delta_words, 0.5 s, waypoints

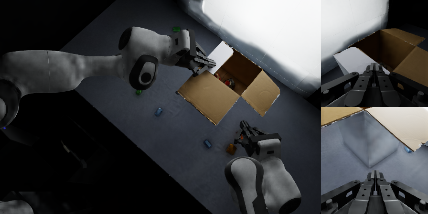R 307 913 228, -12 56 82, 99 2 13, 1. L 175 807 425, 85 53 4, 4 1 -100, 1. Camera 998, 0 95 31, 100 0 0

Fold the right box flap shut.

R right 43 up 15 away 51 tipaway 2 cw 4 tipright 1 close 1 L left 78 up 9 away 6 ccw 1 close 1
